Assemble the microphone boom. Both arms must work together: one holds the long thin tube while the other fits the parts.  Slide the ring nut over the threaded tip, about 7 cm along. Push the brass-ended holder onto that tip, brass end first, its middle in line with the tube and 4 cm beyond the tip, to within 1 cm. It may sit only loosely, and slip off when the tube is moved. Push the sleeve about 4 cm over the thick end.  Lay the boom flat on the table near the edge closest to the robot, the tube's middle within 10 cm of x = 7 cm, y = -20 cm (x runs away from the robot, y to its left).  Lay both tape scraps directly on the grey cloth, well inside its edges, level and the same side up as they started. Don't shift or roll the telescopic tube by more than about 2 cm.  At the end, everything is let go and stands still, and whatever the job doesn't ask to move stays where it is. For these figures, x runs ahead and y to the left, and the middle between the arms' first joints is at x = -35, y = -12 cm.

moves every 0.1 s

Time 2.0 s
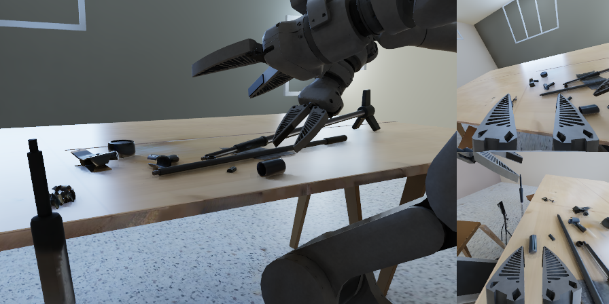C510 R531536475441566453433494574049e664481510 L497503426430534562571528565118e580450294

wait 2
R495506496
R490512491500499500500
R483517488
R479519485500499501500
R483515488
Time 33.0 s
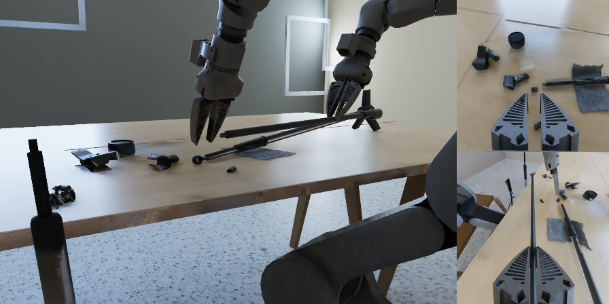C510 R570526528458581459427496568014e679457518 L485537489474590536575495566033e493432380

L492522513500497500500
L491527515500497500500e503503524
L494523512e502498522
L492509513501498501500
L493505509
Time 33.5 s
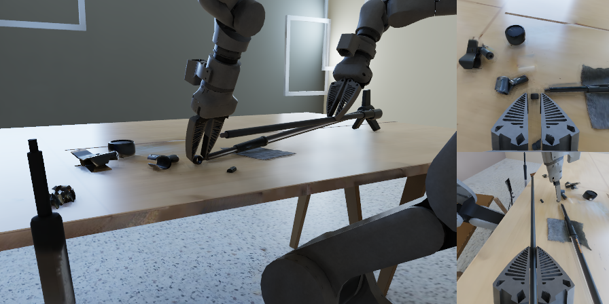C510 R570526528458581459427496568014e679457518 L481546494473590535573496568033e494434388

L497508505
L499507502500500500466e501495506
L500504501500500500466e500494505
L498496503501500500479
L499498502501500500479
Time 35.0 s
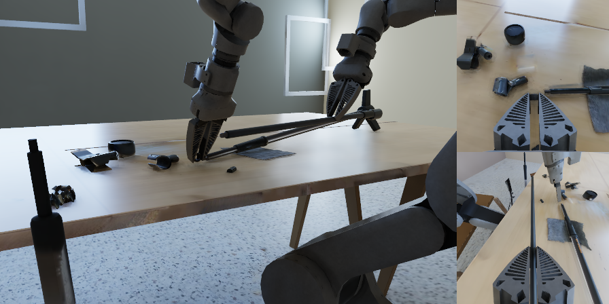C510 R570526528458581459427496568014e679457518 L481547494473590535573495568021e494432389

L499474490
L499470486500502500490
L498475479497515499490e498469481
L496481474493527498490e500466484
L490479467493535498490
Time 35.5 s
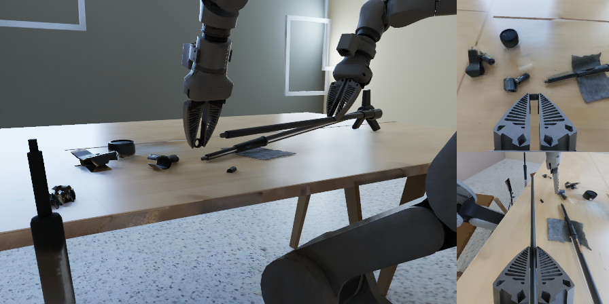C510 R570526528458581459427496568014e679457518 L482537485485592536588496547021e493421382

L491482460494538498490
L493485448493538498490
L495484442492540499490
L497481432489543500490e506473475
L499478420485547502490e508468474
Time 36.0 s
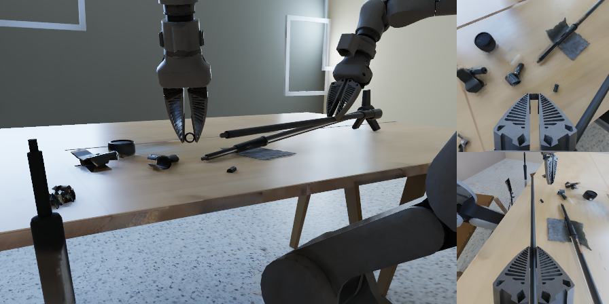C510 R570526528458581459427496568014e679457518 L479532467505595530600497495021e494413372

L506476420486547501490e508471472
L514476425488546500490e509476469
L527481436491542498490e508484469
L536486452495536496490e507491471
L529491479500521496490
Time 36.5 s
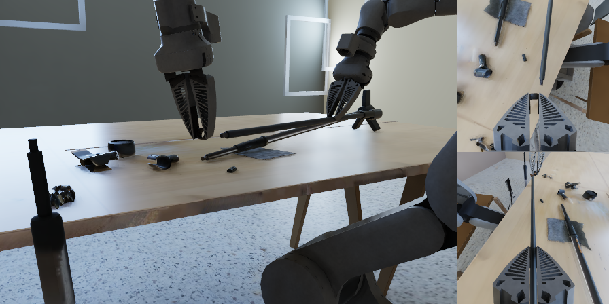C510 R570526528458581459427496568014e679457518 L489526442519598510580490441021e496406362

L517497493502511498490
L508499497501505499490
L504499499
L501499500
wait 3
L504502505499501502490
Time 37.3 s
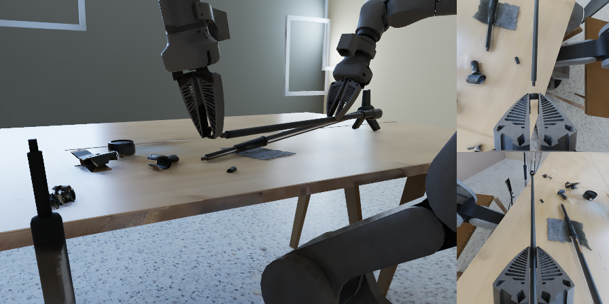C510 R570526528458581459427496568014e679457518 L492526440522597510576490436021e497406360

L507504509497501504490
L507503510497500503490
L507502507
L505502506
L505502506
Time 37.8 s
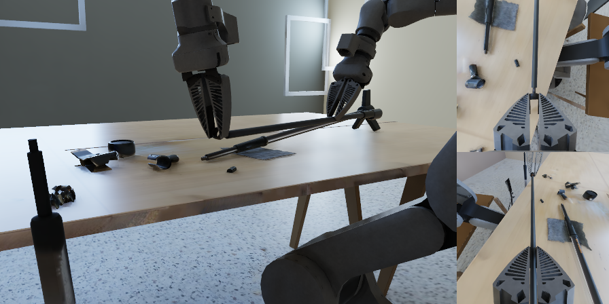C510 R570526528458581459427496568014e679457518 L494527444518598507576491435021e496405365

L503501504
L502501501
hold
hold
L501499503
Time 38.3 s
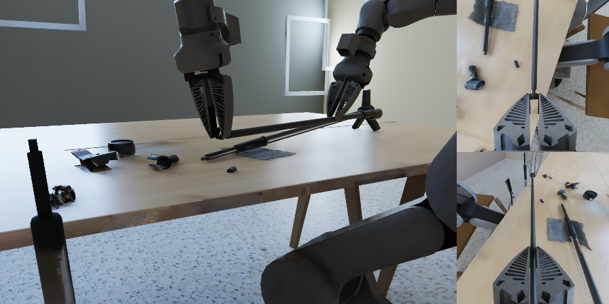C510 R570526528458581459427496568014e679457518 L495527445518598507576491435021e496405367

L503498505
L503498505
L504499505
L504500506
L505500506
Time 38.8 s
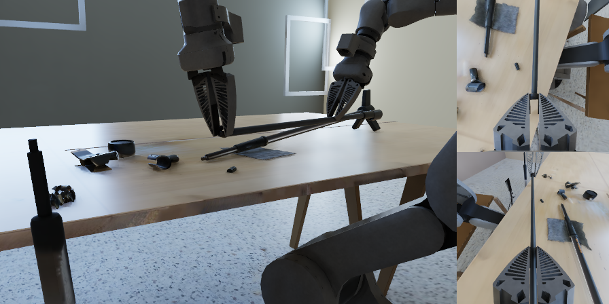C510 R570526528458581459427496568014e679456518 L497526447518598507576491436021e496405368

L506500506
L507499507
L504500504
hold
hold
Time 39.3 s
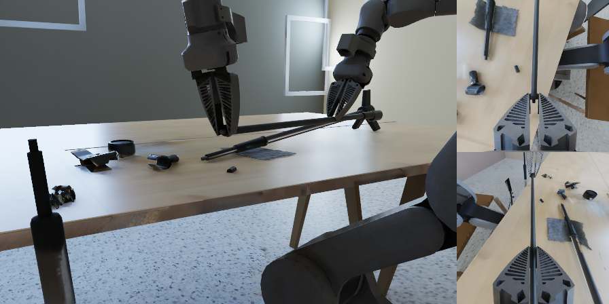C510 R570526528458581459427496568014e679456518 L498526449518598507576491435021e496405369

hold
L501501502503500498490
L502502503505500495490
L502502503507500494490
L502501502507500494490
L502501502507500494490
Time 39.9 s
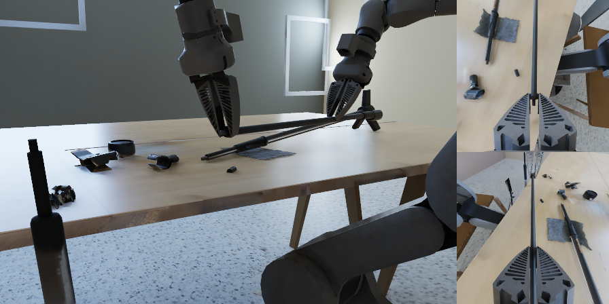C510 R570526528458581459427496568014e679456518 L499527450525596515575491435021e496407364

L502502502507500493490
L502502502507499493490
L502501502506499494490
L501500501503500497490
hold
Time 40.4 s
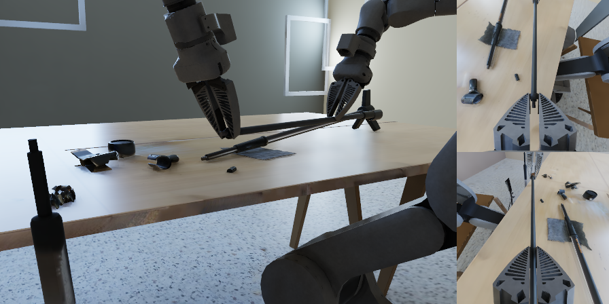C510 R570526528458581459427496568014e679456518 L500528451533591524575490434021e496411358

hold
hold
L505500505
L509500510
L513501515
L516502517
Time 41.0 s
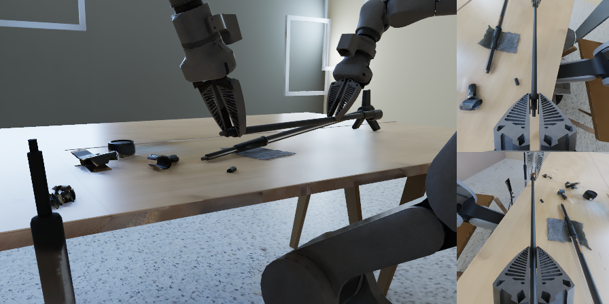C510 R570526528458581459427496568014e679456518 L504527455534591524574490434021e495411361

L514502514
L511502510
L506501505500500500515
L502501501500500500515
L500501500500499500514
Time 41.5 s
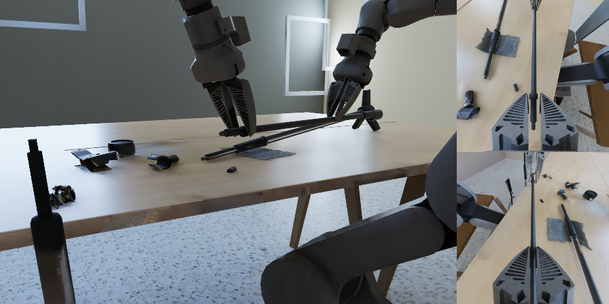C510 R570526528458581459427496568014e679456518 L507528459534591524574490434031e495411365

hold
hold
hold
hold
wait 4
L496492498
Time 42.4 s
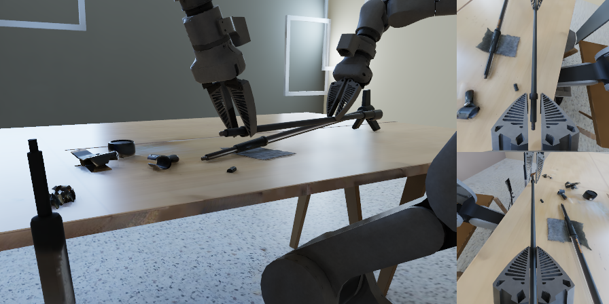C510 R570526528458581459427496568014e679457518 L507527458534591525575490434033e495411364

L493483496
L484477499
L477476502
R501506498 L467491517501497503500
R501512495500500499490 L459506529501494504500
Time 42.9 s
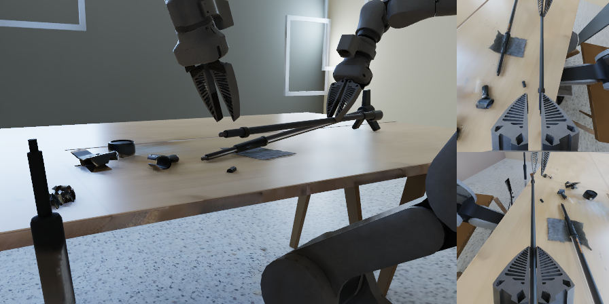C510 R570527527458581459427497568014e679457517 L497521461531591526577492437033e495409367

R502518491499501498490 L453518538501493504500
R503520492 L449523542501492504500
R504522492499501498490 L449524542501492504500e497523545
R505522491e501513494 L452524541501493504500e500526545
R503519493500501498490e501513494 L463525530500494503500
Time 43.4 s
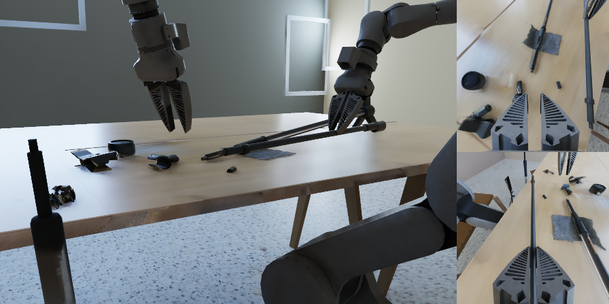C510 R571536523459581458428499569014e679460516 L471530481520593532586499449033e494416386

R504518492 L470521526500495503500
R502510496 L478512520501497502500
R501504500 L485508514501499502500
R501502502 L493504506
R501502502 L499501503
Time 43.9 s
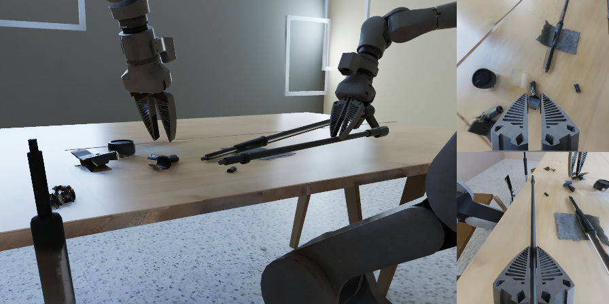C510 R571539521460581457428501569014e680462515 L463535488516593534589502454034e496421397

R501502502
R501502502
R501502502
R501502501
hold
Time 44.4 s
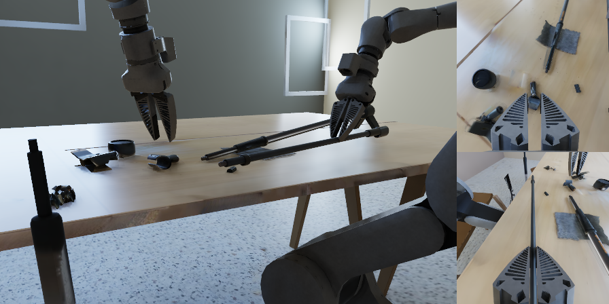C510 R571539521460581458428500570014e680462515 L463534488515593534588502453034e496421397

hold
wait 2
L501508503500499500500
L502516506500498500500
L504525510500496500500
L505530512500495499500
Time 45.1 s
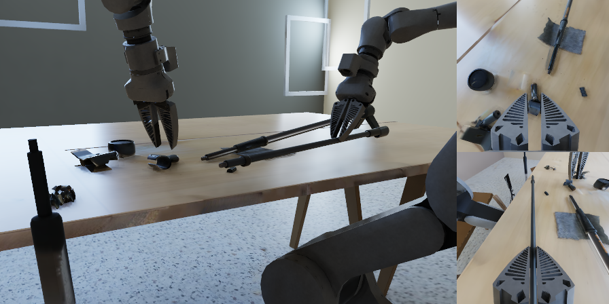C510 R571539521460581458428500570014e680462515 L463541492514593535590503456034e496424400

L504526508499497499500
L504519505
L503513505
L502511505
L500506503500499501466
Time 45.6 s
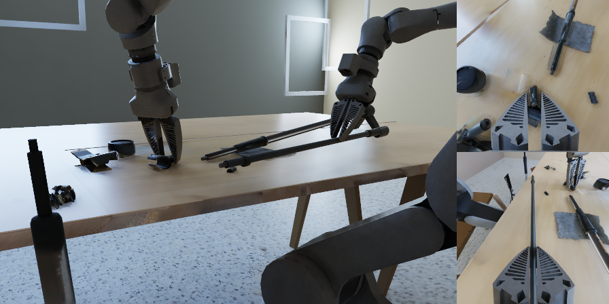C510 R571539521460581458428500570014e680462515 L465548494515593534590501457034e498429405

L500502502500499501466
L500501500500499500482
L499501499500499500483
L499500499500499500483
hold
hold
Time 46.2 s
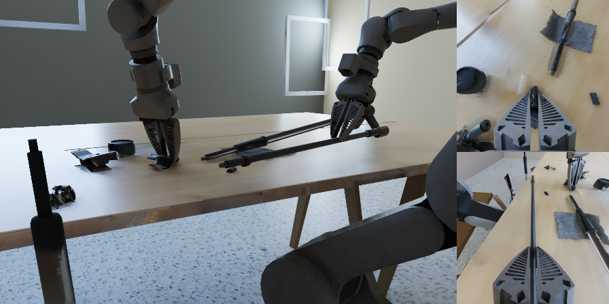C510 R571539521460581458428500570014e680462515 L465549494514593534590502457018e498429405

hold
hold
L501492498
L502483497
L504475489500501500490
L506473481500503500490
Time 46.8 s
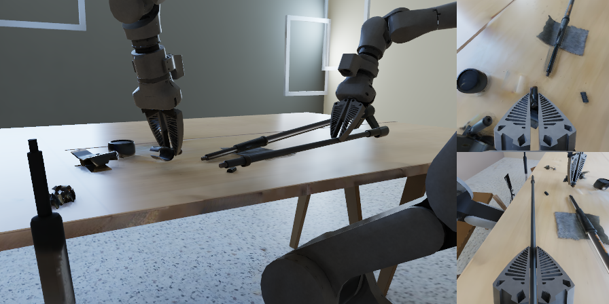C510 R571539521460581458428500570014e680462515 L467542491515593534590501457018e496425398

L510483463499506499490
L513493449499508498490
L515498441499510498490
L517498440500510498490
L518498440500510499490e500500440
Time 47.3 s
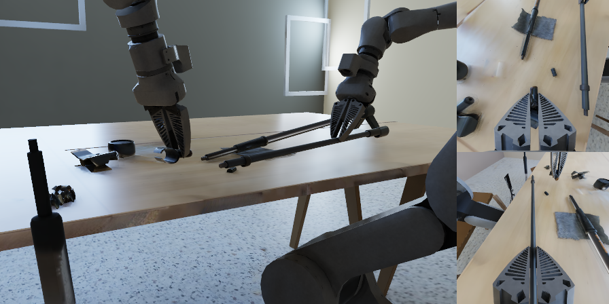C510 R571539521460581458428500570014e680462515 L475540466522593529582498443018e493420375

L518498439500509500490e505502438
L521502438501508501490
L522502438501508502490
L518499447501507502490
L515498455501506502490
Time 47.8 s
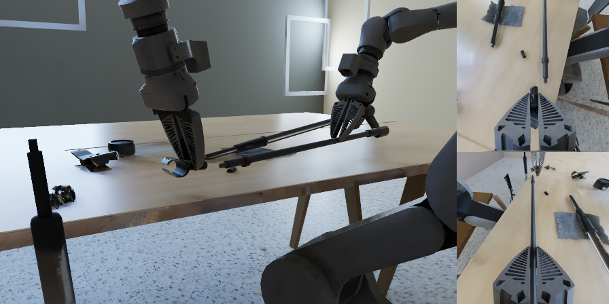C510 R571539521460581458428500570014e680462515 L484540438523594526574501433018e498420349

L511498469501504502490
L508498480501503501490
L504499490
L502500496
hold
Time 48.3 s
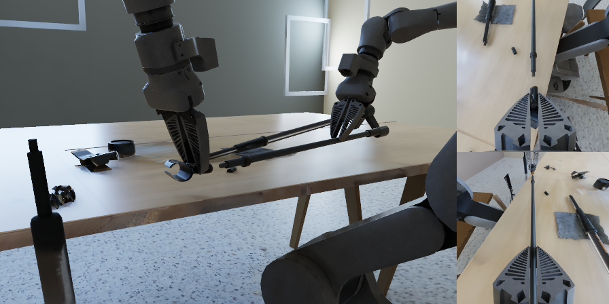C510 R571539521460581458428500570014e680462515 L486540431522594527572503431018e502421340

hold
hold
hold
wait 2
L504501505
L507502510
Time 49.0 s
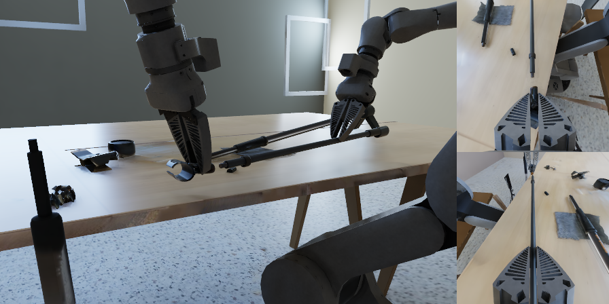C510 R571539521460581458428500569014e680462515 L487540432523594526571503430018e502421341

L508502511
L508502510
L507502508
L506501506
L504501503
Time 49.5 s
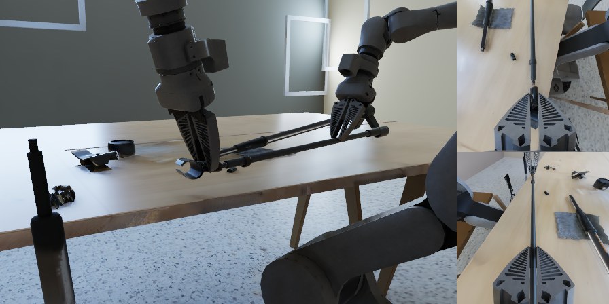C510 R571539521460581458428500569014e680462515 L491540435523594526571503430018e501421343

L501501502
hold
hold
hold
hold
hold
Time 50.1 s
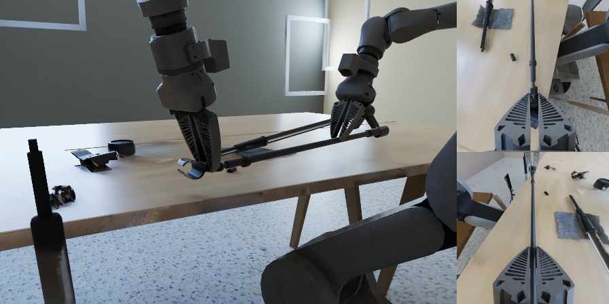C510 R571539521460581458428500569014e680462515 L491540436523594526571503430018e500421343

hold
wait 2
L501500501
L502500503
L504500504
L505499504
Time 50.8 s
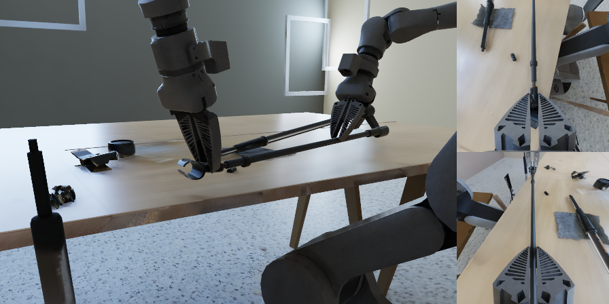C510 R571540521460581458428500569014e680462515 L491541437522594526572503430018e500421344

L505499504
L504500504
L504500505
L505499505
L505499504
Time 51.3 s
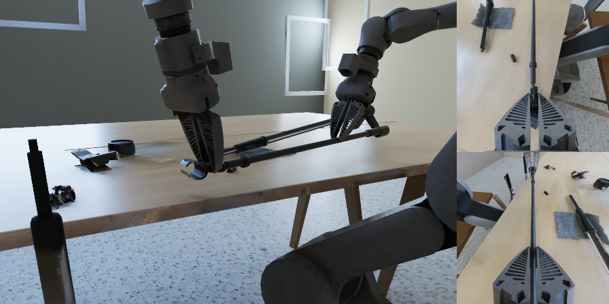C510 R571540522460582458428500570014e680462515 L492541438522594526572502431017e500421345

L504498503
L504498503
L504498503
L504498503
L504498503
L503499502
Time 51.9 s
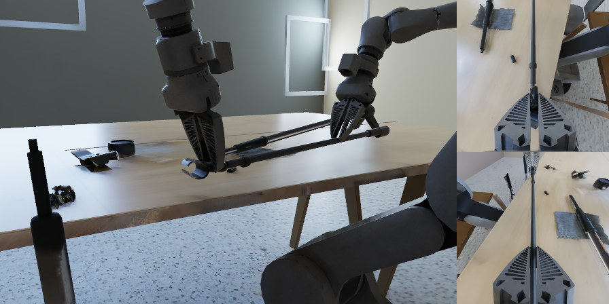C510 R572540522460582458428500570014e680462515 L493541438522594526572503431017e499421345

L502499502
L502499501
L502499501
L502499501
L502499501
L502499501
L502499501
L502499501
L502499501
R499504500 L502504502501503499490
R499509500 L501509502501505498490
R499512499 L502514501501507498490
R498513499 L503516499501508498490
R498510499 L503512498501506498490
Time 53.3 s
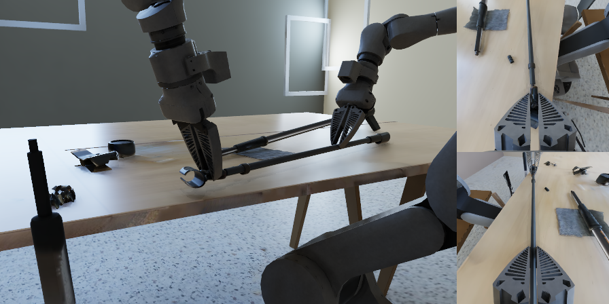C510 R572545522460582458428501570014e679464514 L492545439526593527566503425017e498422348

R498506499 L503508498501504499490
R498503499 L503506499
R498503499 L503506499
R498503499 L502505499
R498503499 L502505499
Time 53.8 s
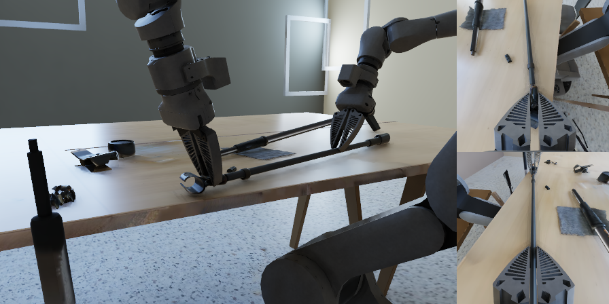C510 R572547522460582458428501570014e679466514 L492548439527593526565503424017e498423349

R498502500500500500522 L502504500
R498501500500500500522 L503502500e498497504
R499500500500500500520 L503501500e499496504
R500500502500500500505 L497499500
R501501502 L497499500
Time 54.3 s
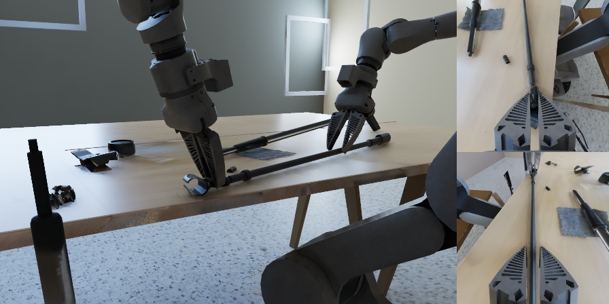C510 R571547521460581457428501569034e678466514 L493548439528592526564503423018e497423350

R500501503 L497500499
R500501503 L498500499
R501501502 L498501499
R501501503 L498501498
R501501503 L498501498499499500515
R501501502 L498501498499499500515
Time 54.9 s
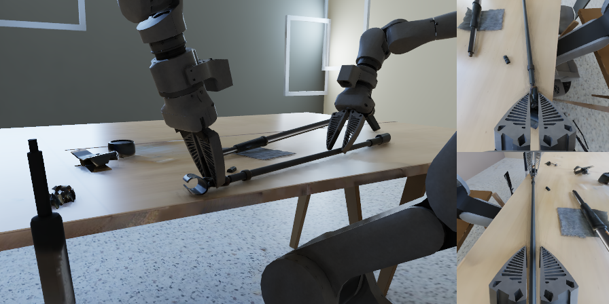C510 R571547521460581457428501569034e678466514 L493548439528592526564503423018e497422350

R501501502 L498501498499499500514
R501501502 L497501498
R500500502 L497501497
R500500502 L497501497
R500500502 L497501497
R500500502 L497501497
R500501502 L497501497
R500501502 L497501497
R500500502 L498501497
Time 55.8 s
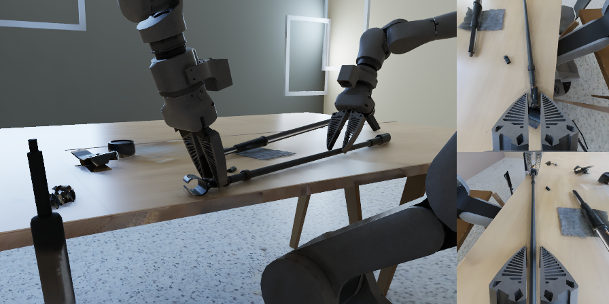C510 R571547521460581457428501569034e678466514 L493548439528592526564503423030e497422351

R500500502 L498501497
R500500502 L499501498
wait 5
R504493505 L497492497
R508485509 L494484495
R512474512 L487474493501499500515
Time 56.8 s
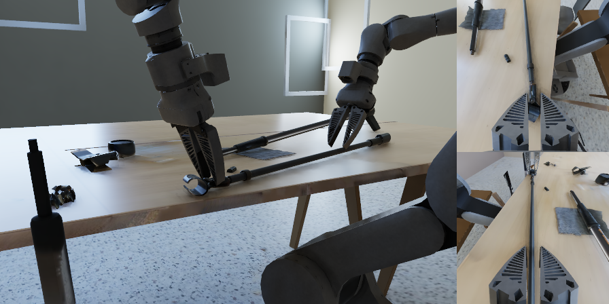C510 R573543524460581458428501570034e679463514 L492545437528593525565501424033e498421349

R516469512 L480467492501498500515
R519466511 L463475490499487500510
R521465510 L448486489497476499500
R518473506 L436494485496469498500
R517488499 L431496484497467498500
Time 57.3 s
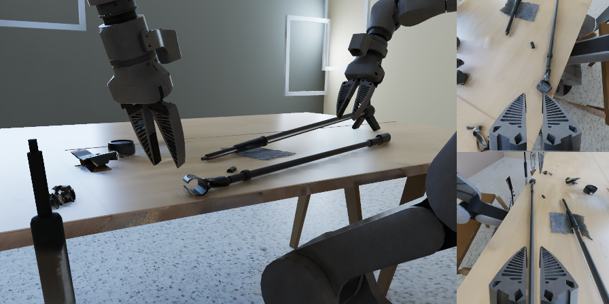C510 R580526531459582459428499569034e684453515 L469537430521593530587496450044e500418345

R511500494 L429498483500468500500
R506503494 L430499482503469501500
R501501496e500514496 L433500480505471502500
R500499497e499516496 L436500479506472503500
R500502495 L447501482506477502500
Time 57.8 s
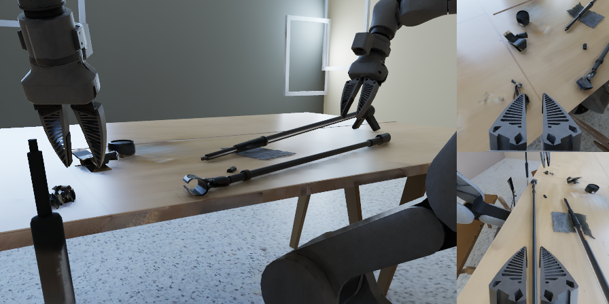C510 R582526530460581458428501570034e684456514 L437536421500591542600500499044e500419345

R500502496 L457501484505482501500
R500501498 L470500490504488501500
L480499496503493501500
L490500500502497501500
Re500505498 L496499503
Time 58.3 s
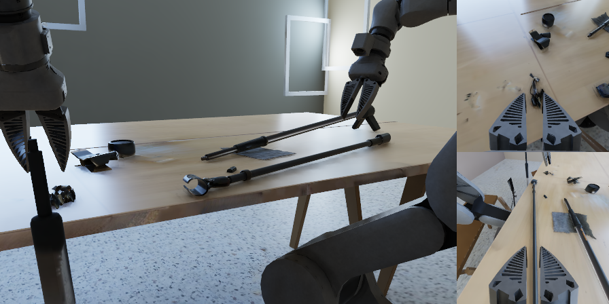C510 R582526529460581458428501570034e684457514 L426536416493589545599500515044e500420345

Re500505498 L499499504
L499498504
L499498504
L499498504
L499499504
L499499504
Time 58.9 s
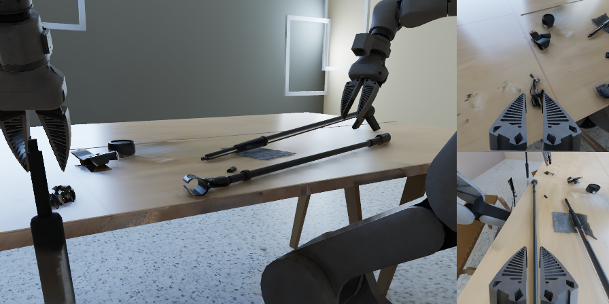C510 R582526529460581457428501569034e684458513 L426536417492589546599501515044e500420345

L499499503
L499499502
L499499502
L499499502
L499499502
L499499502
L500499502
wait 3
L496506507500500500510
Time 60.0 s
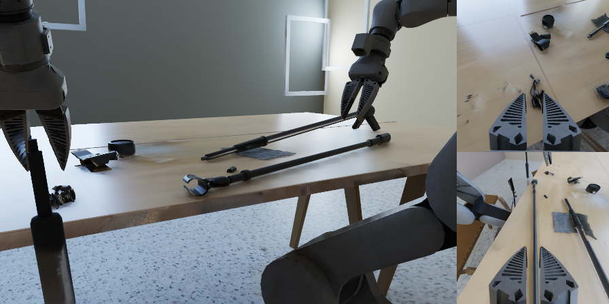C510 R582526529460581457428501569034e684458513 L425536418492588546599501515046e499421346

L492513513500499500510
L490519516500500500507
L491522516
L495522511
L499521505
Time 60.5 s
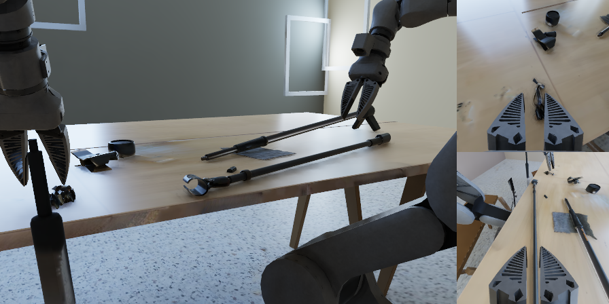C510 R582526529460581457428501569034e684458513 L421544424492588547599501515053e495424355

L500515501
L500511500
L500507500
L500506500
L503504500500499500495
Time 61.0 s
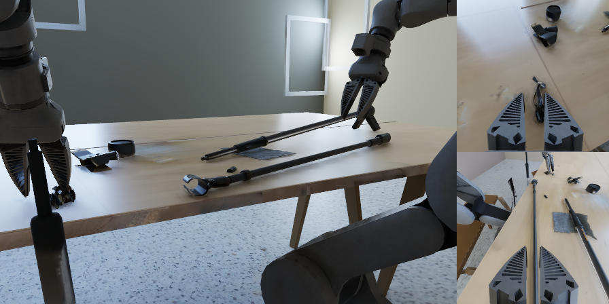C510 R582526529460581457428501569034e684458513 L421549424492588547599501515053e495427357

L505502500500499500495
L507501499499500499494
L506500499499500499494
L504500499499500500495
L502501498499500500494
